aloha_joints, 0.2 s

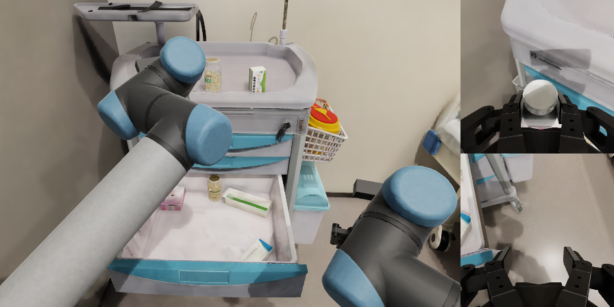R joints -224 -137 109 -84 -78 -27, 283 -267 771, 41 -11 -91, -26 -97 0, 60. L joints -219 -95 70 -84 -46 -64, 556 194 936, 62 40 -68, 54 -84 0, 34. Camera -104 -12 1270, 83 3 -56, 3 -100 0
[-3.823, -1.661, 1.227, -1.462, -0.799, -1.119, 0.40, -3.912, -2.398, 1.899, -1.460, -1.363, -0.465, 0.70]

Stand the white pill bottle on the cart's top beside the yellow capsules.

[-3.779, -1.560, 1.012, -1.426, -0.830, -1.009, 0.00, -3.912, -2.398, 1.899, -1.460, -1.363, -0.465, 0.70]
